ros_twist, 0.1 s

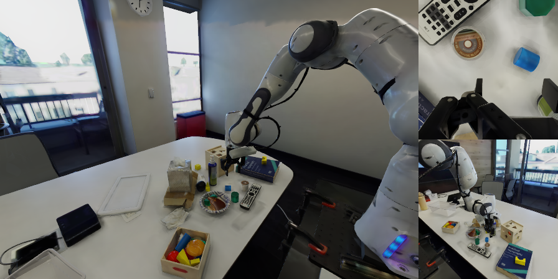R 576 -166 99, -3 0 -100, 50 87 -1, 69. Camera 159 533 617, 60 -72 -36, -77 -63 -2

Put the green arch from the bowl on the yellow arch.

twist: {linear: {x: 0.037, y: 0.273, z: -0.028}, angular: {x: 0.03, y: 0.01, z: 0.65}}
gripper: {position: 0.070}
